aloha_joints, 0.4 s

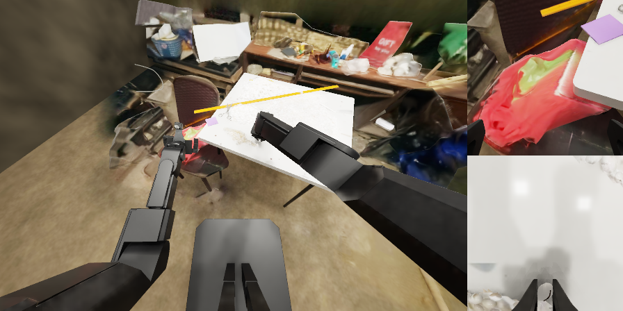R joints -46 4 56 -45 -59 -54 60, 655 -118 21, 12 -6 -99, -39 -92 1, 11. L joints 6 -9 -1 86 -1 0 -35, 607 265 83, 84 8 -54, -1 -99 -16, 99. Torso joints 40. Base. Camera 219 26 594, 50 0 -86, 0 -100 0
[0.098, -0.151, -0.019, 1.507, -0.011, -0.003, -0.608, 0.99, -0.808, 0.074, 0.983, -0.788, -1.024, -0.944, 1.042, 0.11, 0.040, 0.000, 0.000, 0.000]

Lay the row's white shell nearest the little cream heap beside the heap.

[0.098, -0.151, -0.019, 1.507, -0.011, -0.003, -0.608, 0.99, -0.808, 0.070, 0.979, -0.774, -1.025, -0.936, 1.036, 0.00, 0.040, 0.000, 0.000, 0.000]
